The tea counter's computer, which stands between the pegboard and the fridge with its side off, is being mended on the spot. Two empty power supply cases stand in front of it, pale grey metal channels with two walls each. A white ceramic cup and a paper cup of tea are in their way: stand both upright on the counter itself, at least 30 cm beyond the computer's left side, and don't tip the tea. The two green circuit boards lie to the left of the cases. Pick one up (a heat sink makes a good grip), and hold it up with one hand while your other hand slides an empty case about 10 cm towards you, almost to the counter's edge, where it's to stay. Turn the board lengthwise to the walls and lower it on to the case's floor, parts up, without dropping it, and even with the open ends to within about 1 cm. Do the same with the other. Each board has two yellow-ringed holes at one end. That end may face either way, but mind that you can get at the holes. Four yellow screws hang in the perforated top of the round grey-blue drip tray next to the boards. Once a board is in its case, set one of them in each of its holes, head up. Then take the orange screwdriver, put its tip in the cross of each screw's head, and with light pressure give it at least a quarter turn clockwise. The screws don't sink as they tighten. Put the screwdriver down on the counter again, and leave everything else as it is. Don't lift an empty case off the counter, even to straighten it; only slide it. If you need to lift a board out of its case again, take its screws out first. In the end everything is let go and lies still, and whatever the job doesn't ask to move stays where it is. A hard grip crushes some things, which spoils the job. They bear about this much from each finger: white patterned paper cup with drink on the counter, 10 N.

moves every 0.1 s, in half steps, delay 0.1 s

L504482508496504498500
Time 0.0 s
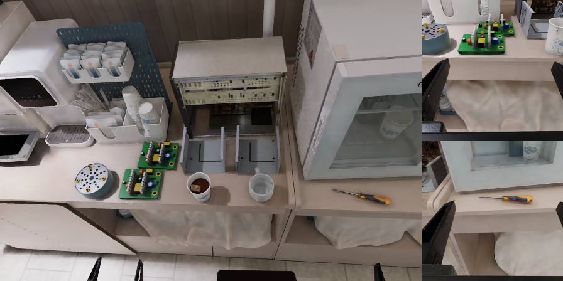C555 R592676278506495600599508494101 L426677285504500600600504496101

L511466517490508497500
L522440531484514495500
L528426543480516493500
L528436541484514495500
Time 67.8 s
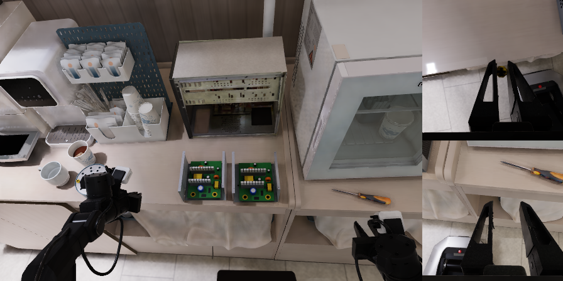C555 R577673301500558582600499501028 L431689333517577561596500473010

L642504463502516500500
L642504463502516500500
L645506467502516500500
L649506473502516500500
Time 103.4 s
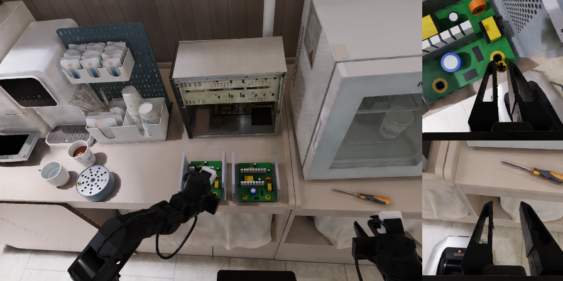C555 R577673301500558582600499501028 L484702338532577555587499451010

L502510508
L500510506
L500512502
L498514500
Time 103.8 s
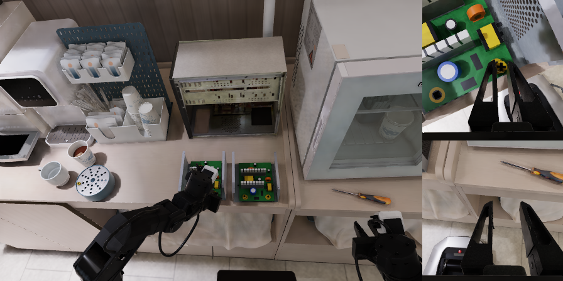C555 R577673301500558582600499501028 L485703339533576556587499451010

L498516500
L498516498
L498516496
L498512496
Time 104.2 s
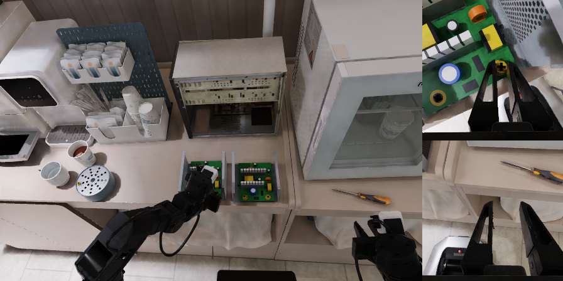C555 R577673301500558582600499501028 L485704340533575557587499451010

L498502498
hold
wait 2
L500502498500500502514
L498502498500500502506
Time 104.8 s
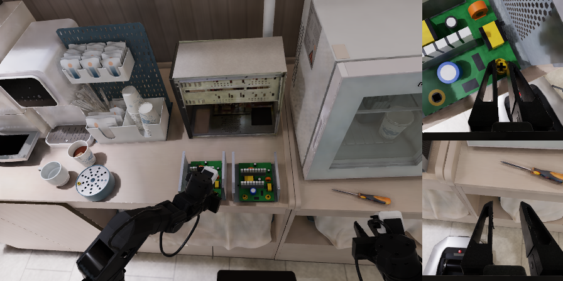C555 R577673301500558582600499501028 L485705339532576556587499451012

hold
hold
hold
hold
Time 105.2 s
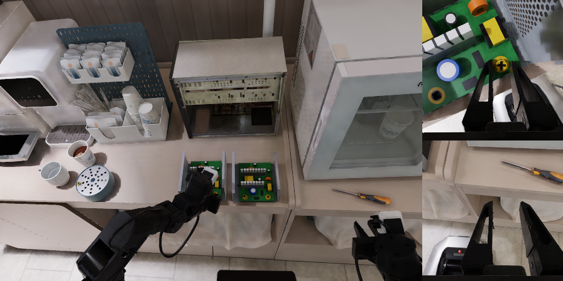C555 R577673301500558582600499501028 L485706339532577556587499451017

hold
L500488500
L500480500
L493470486
L489458477
L480454469502498498500
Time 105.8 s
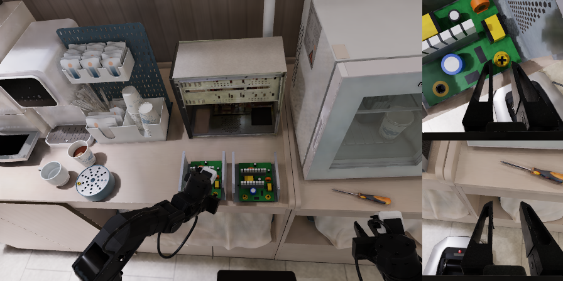C555 R577673301500558582600499501028 L483701337531577556587500451017

L476458465500496498500
L444470465502476500500
L412480466504458502500
L386488470504446504504
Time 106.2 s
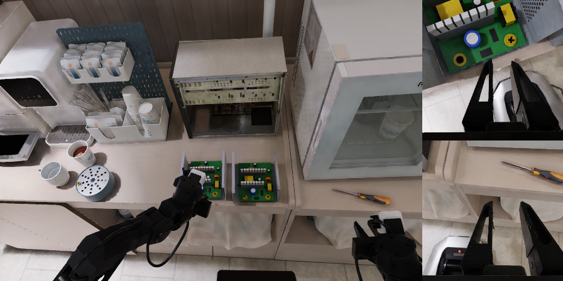C555 R577673301500558582600499501028 L473695331522576562594501465017

L375490476504438504500
L391492489504448504500
L418494494502460502500
L410492502504454502500
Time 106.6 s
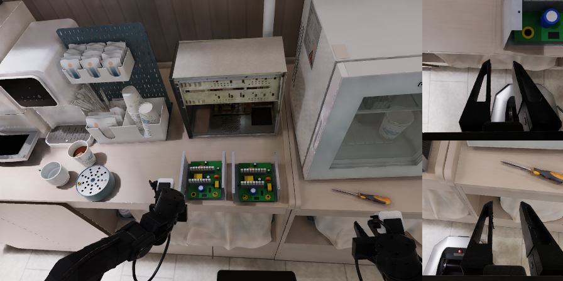C555 R577673301500558582600499501028 L453693328497574567600503501020

L390490507504446504505
L369488515506434504507
L355486519506426504505
L351484525508424504505
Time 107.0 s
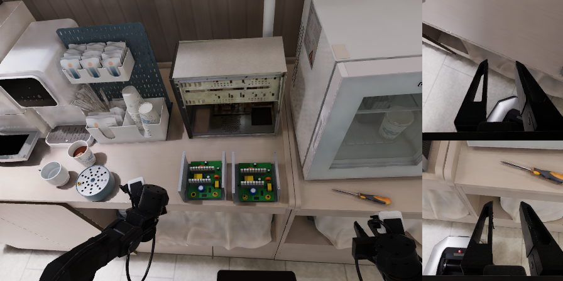C555 R577673301500558582600499501028 L428691330467571562590505543026

L351488527506424504500
L365490529504432504500
L379490532504440504500
L405490531506452502500
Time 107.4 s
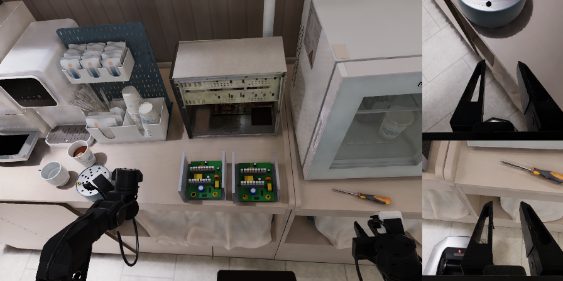C555 R577673301500558582600499501028 L404689335442568544564505577030

L421492528504460502500
L410492537504454502500
L392492549506444502500
L391492560506446504500
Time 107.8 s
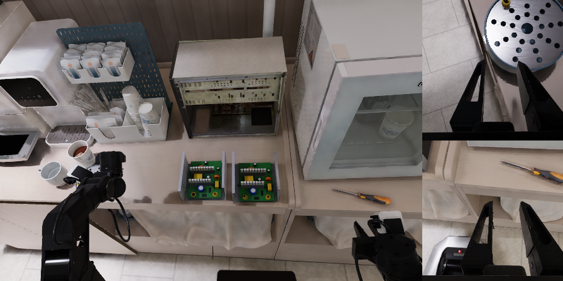C555 R577673301500558582600499501028 L386688340429566525536502593030

L403492561504452504500
L432510547504466502500
L454528534502478502500
L479532513500490500500
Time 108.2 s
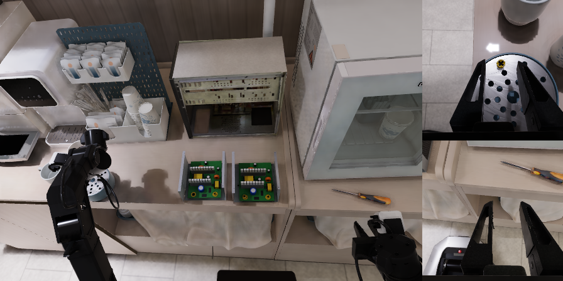C555 R577673301500558582600499501028 L370689350424564504506500600030

L492528506
L498512500
L500506498
hold
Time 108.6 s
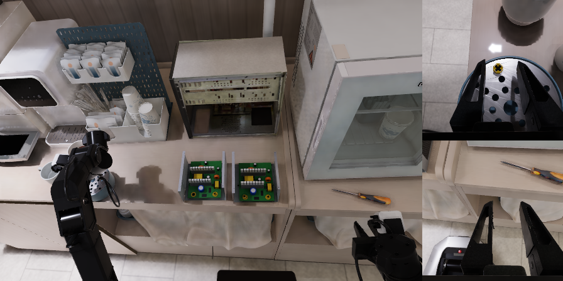C555 R577673301500558582600499501028 L369693351423564503505500600030

hold
hold
hold
L496504498500496500490
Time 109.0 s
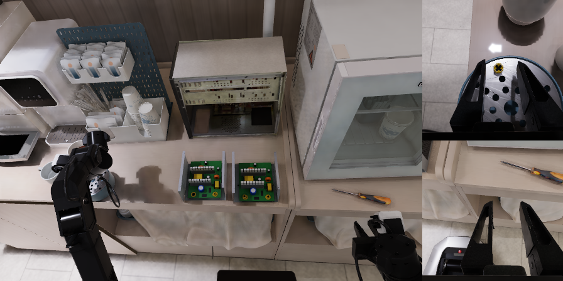C555 R577673301500558582600499501028 L369693351423564503504500600030

L492508496500492500490
L492512496500494500493
L494516500
L498514500
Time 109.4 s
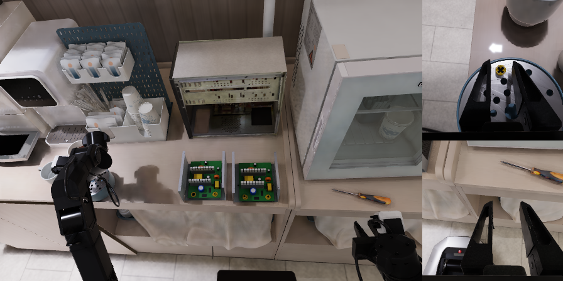C555 R577673301500558582600499501028 L368694351424564502501499600020

L498518498
L500512498
L500508498
hold
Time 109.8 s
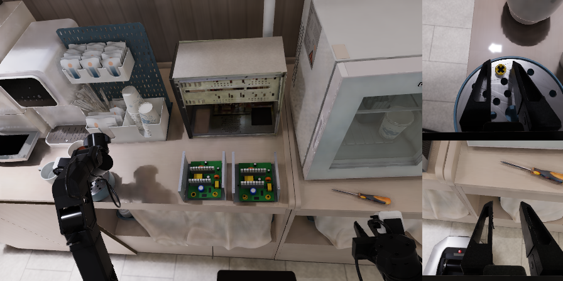C555 R577673301500558582600499501028 L368696351424564501501499600019

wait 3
L500506500
L498508500
L498506500
hold
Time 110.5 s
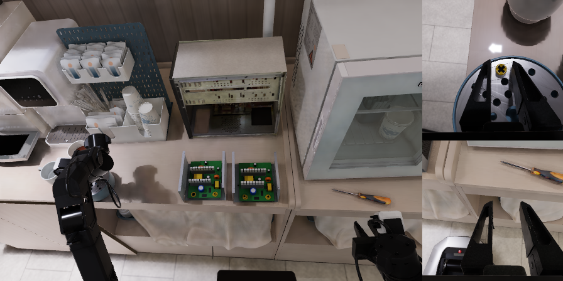C555 R577673301500558582600499501028 L368697351423564501501499600019

L500502500498500500495
L500500500498500500495
L500500500500500500492
L500500500500500500493
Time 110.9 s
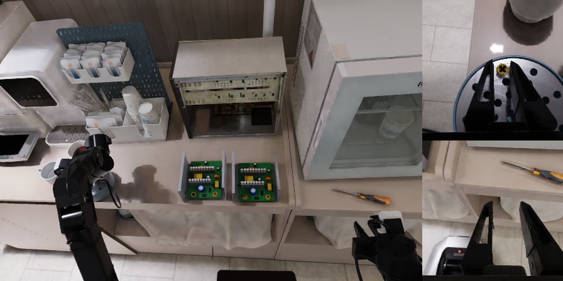C555 R577673301500558582600499501028 L367698350423564501501500600014

L500500500500500500495
L500498500500500500495
L500500500500500500495
L500500500500500500495
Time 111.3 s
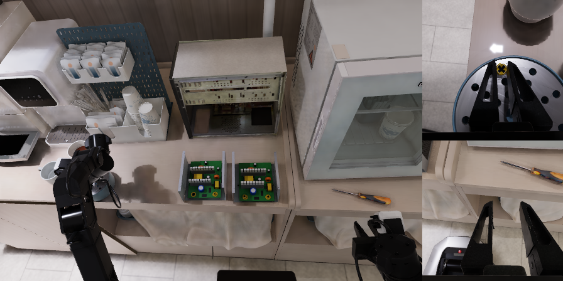C555 R577673301500558582600499501028 L367698351423564501501500600010

L500500500500500500506
hold
hold
hold
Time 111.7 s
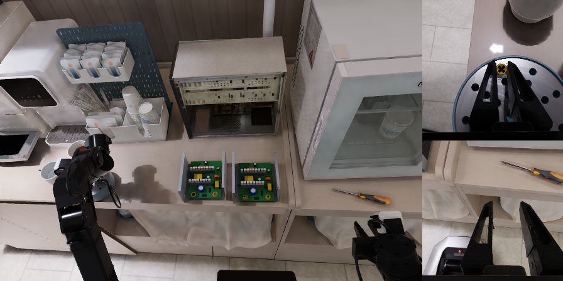C555 R577673301500558582600499501028 L367698351423564501501500600010

L500496502
L498490502
L498482504
L498478504
L500464502
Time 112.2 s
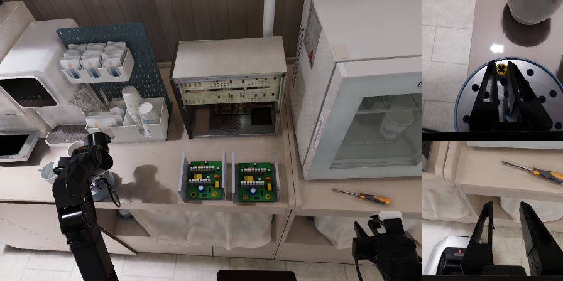C555 R577673301500558582600499501028 L367695351423564500501500600010

L502454498502502500500
L529466481502516500500
L556480461502528500500
L585498440500540500500
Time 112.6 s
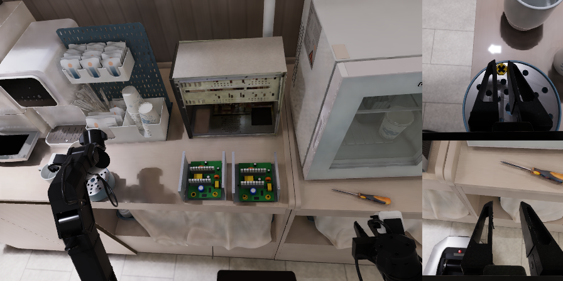C555 R577673301500558582600499501028 L369689349423564505506500600010

L605510439500548500500
L599510443500546500500
L590508451500540498500
L584508462500538498500
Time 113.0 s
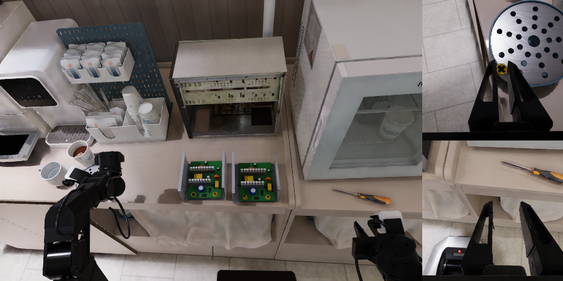C555 R577673301500558582600499501028 L387690339428564527536500593010

L586508468500542500500
L610508466500554500500
L632510463500564500500
L646510465500570500500
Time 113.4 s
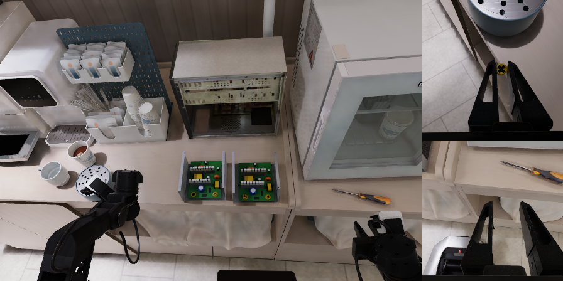C555 R577673301500558582600499501028 L406692333441564549564500577010

L649512467500572498500
L639512473500566498500
L625510480502560498500
L602508489502550500500
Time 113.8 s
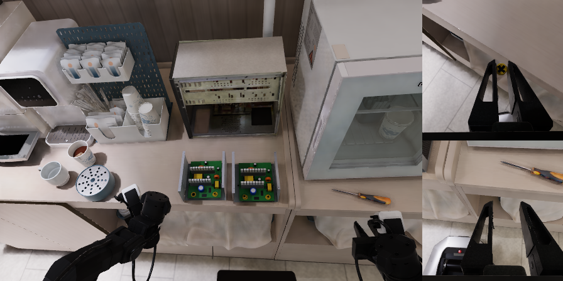C555 R577673301500558582600499501028 L434694328469565570591500541010

L582506492500540500500
L596506503500546498500
L619508512500558498500
L605514527500552500500
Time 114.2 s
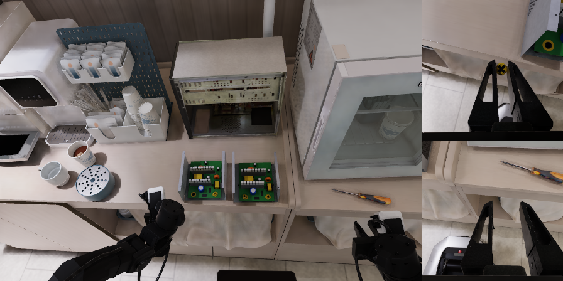C555 R577673301500558582600499501028 L453695328494564576600500508010

L580514536500540500500
L538512538502520498500
L506512536502506498500
L493512526
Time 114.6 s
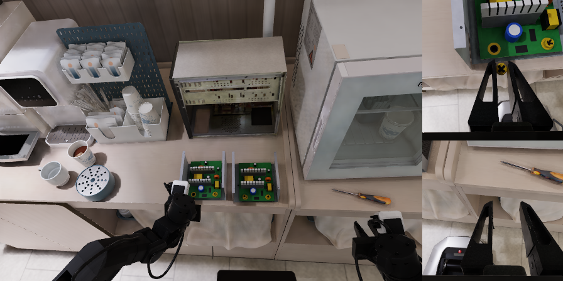C555 R577673301500558582600499501028 L467698333513564576599500483010

L497512518
L502512510
L500514506
L500510502
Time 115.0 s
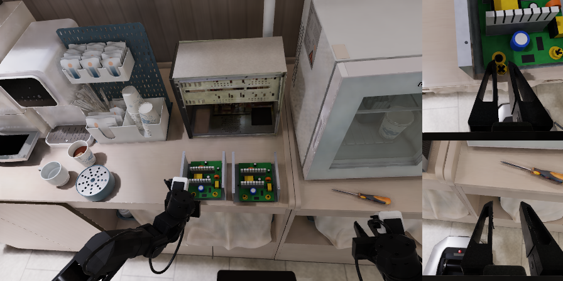C555 R577673301500558582600499501028 L467700337513563576599499484010

L498506500
hold
hold
L502504508
L503506518
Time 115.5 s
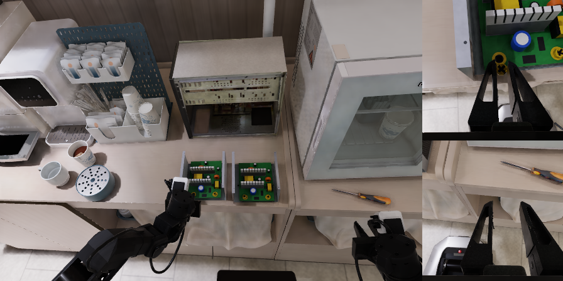C555 R577673301500558582600499501028 L466701337513564576599500484010

L503510520
L503508522
L503510514
L500512506
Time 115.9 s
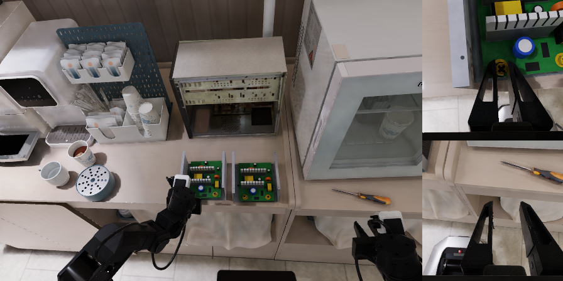C555 R577673301500558582600499501028 L467703340513564575599500484010

L502512502
L500514500
L500516498
L500516498
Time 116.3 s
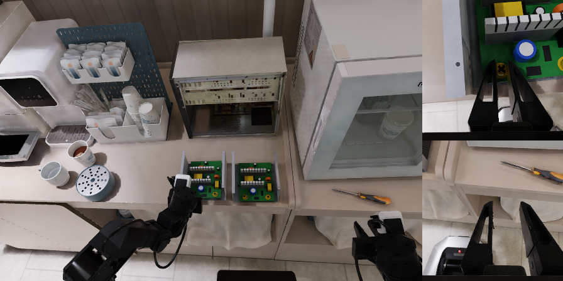C555 R577673301500558582600499501028 L467704341513564576599499484011

L500510498
L500506498
hold
L500504498
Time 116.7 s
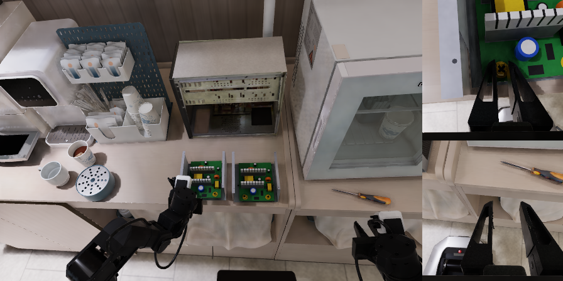C555 R577673301500558582600499501028 L467706341513564576599499484011

L500504498
hold
L500504498
hold
R506504506494506506500 L500502498500500500514
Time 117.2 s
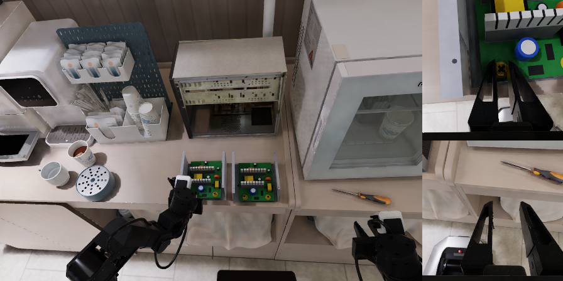C555 R577673301500558582600499501028 L467706341513563576599499484011

R515510511491514512500 L500502498498500500506
R531518520483528523500 L500492498
R539524526475538529500 L500482498
R541522526475538527505 L499468486
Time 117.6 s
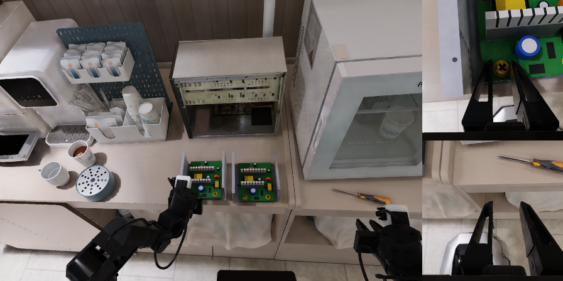C555 R581676303502565576599511488028 L467706341512565575599500484017

R533520522479534523505 L497456476
R531518520483534523505 L504448464506500498500
R531518520483532523500 L512448455506500498500
R537522524479540529500 L475442447506500498505
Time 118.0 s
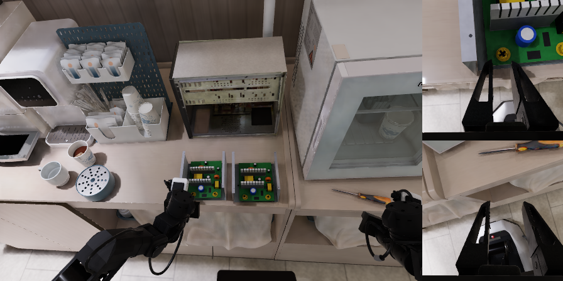C555 R587680307506575566590525463033 L465700335511566575599501485017

R539524528478546533500 L431434445508498498505
R535522524481540527500 L395426447510494496509
R529516519485532521500 L381426450510492496506
R527516519485534525500 L382428454510490498508
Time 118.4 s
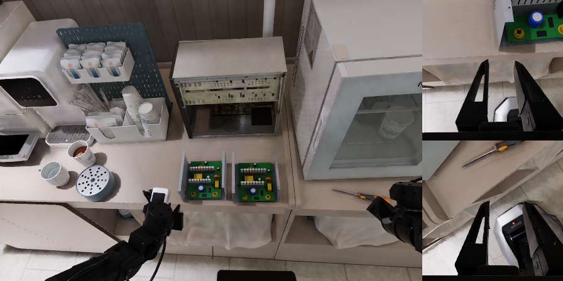C555 R594685312507585552567535435034 L450687323512563577599500485026

R531518522483540527500 L388430456510488498506
R535522524481544529505 L404440463510490498507
R537522526482548533505 L414440470510490498500
R531518522485540527500 L427450476508490498505
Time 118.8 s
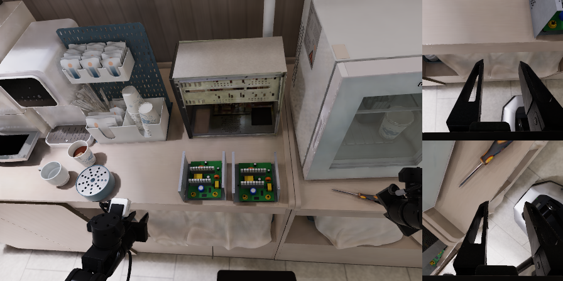C555 R600688316501591540536537415038 L432678314510561578599500487035

R525516519487532521500 L433454479510490500500
R525516517487536525500 L447464485508492500500
R531518520485544529500 L455468486506492500500
R535522524484548531500 L474478493504494502500
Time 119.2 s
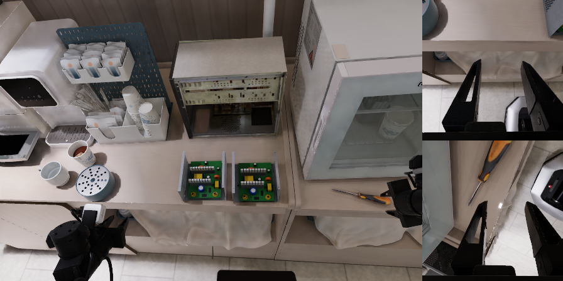C555 R605691320495594532505533406038 L422673311509559580599499490038

R535522526486548531500 L486484499504494502500
R527516521489536523500 L498490500
R519510513493524514500 L500492500
R508504506496510506500 L500492500
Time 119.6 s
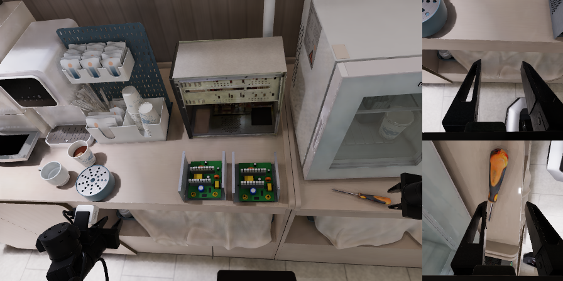C555 R610695323487595527476523406038 L420672310506559581600499493038

R504500502 L500492500
L500494502
L500494502
hold
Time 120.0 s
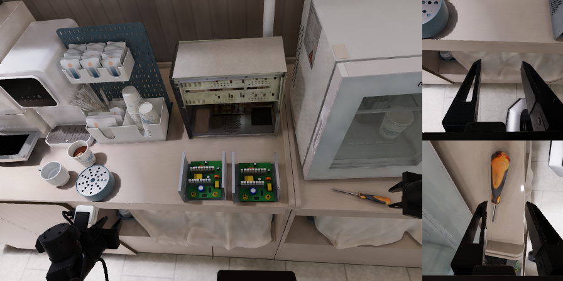C555 R610695324487595527475523406038 L420671310506558581600500493038

hold
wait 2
R496514506502504500500
R495526510504506500500
R487546515504508500500
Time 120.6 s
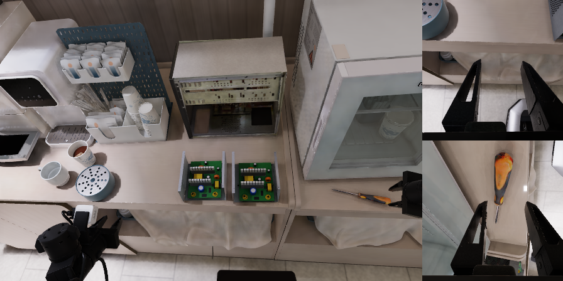C555 R611696325487595529472525407038 L420671310506558581600500493038

R483556519506508498500
R483558517504504498495
R489554513500502500495
R492540508
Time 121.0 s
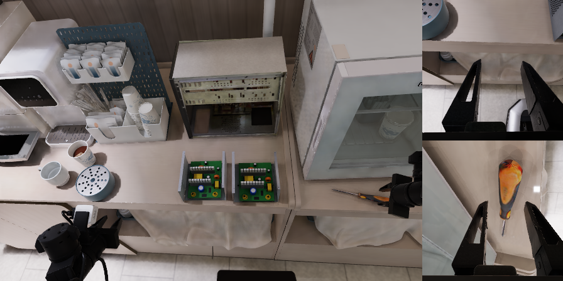C555 R608706329489594533468529410035 L420671310506558581600500493038

R494530506
R496516502
R498506500
hold
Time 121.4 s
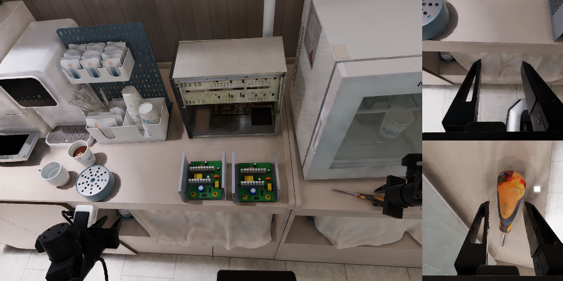C555 R607709330488594533468528409034 L420671310506558581600500493038

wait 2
R498508500494500500500
R498512502488500503500
R500512502490500502500
R500512502
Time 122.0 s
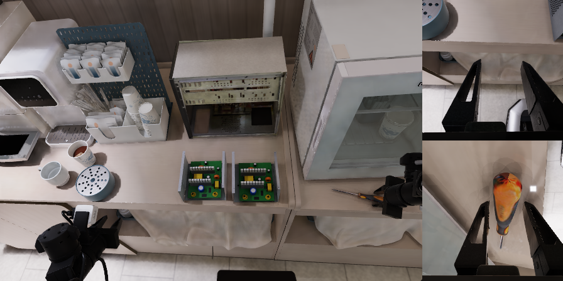C555 R607710330488595529468524408034 L420671310506558581600500493038

R500508502
R500508500
R500508500498498500466
R500508500498498500466
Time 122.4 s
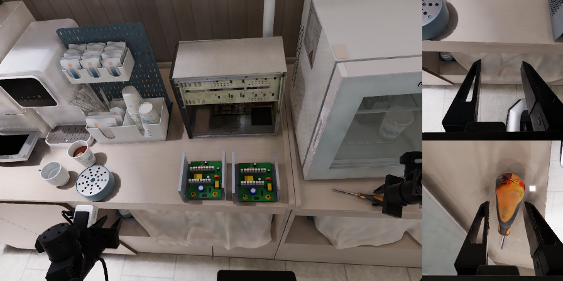C555 R607711330487595528468523408027 L420671310506558581600500493038

R500506500500500500480
R500506500500500500480
R500506500500500500480
R500506500
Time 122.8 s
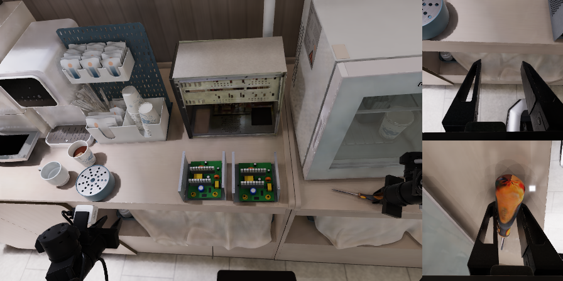C555 R607711330487595529468523408020 L420671310506558581600500493038

R500506500
R500506500
R500506500
R500506500
R500506500
R500506500
R500506500
R500506500
R500506500
R500506500
R500506500
R500506500
R500484496
R500464492
R470436492506482494490
R442414499519464487490
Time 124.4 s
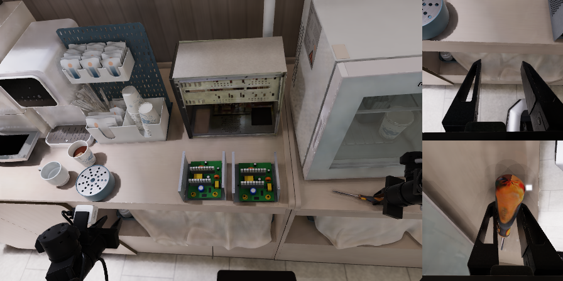C555 R606709328487596526469521407020 L420671310506558581600500493038

R396414507533442480490
R372426508539430476490
R356434505539424474490
R356436505539424474490
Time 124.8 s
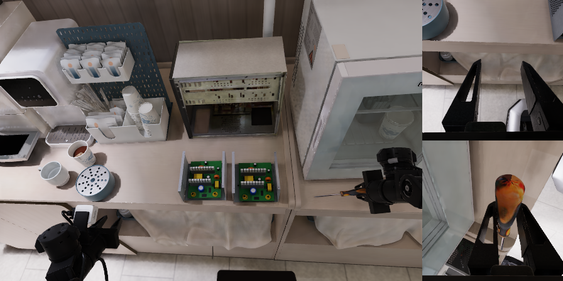C555 R583693330487590542518544412020 L420671310506558581600500493038

R356436507543426476490
R358436505545428476490
R358436503545430476490
R356434505547432478490
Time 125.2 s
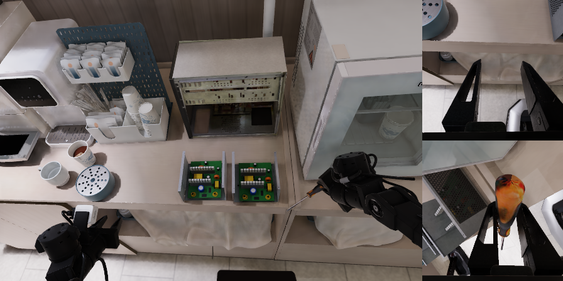C555 R559684332479581556561555443020 L420671310506558581600500493038

R356432507547434480490
R356432507547434482490
R356436507549438482490
R358434509551440483490
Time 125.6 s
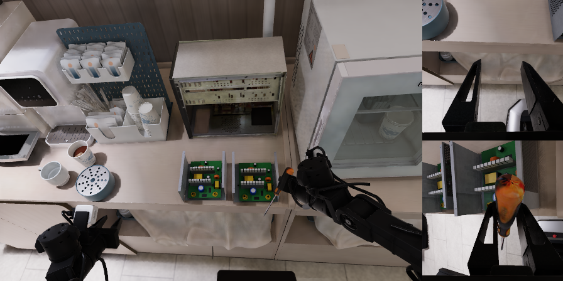C555 R532673334463566566585552496020 L420671310506558581600500493038

R356434505551442483490
R358432507551444487490
R356430505554446491490
R358430507556450493490
